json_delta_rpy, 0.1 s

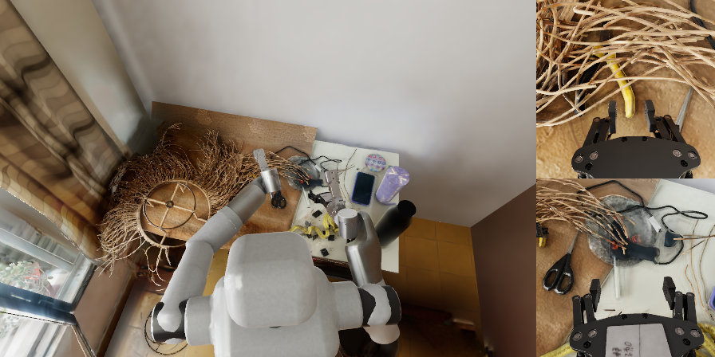R 458 -218 150, 79 13 -60, 16 -99 -1, 70. L 573 2 41, 49 11 -87, 23 -97 0, 32. Camera -94 18 1224, 50 -3 -86, -7 -100 0

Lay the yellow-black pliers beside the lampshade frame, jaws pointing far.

{"left": {"position": {"x": 0.2, "y": 0.2, "z": -2.9}}}
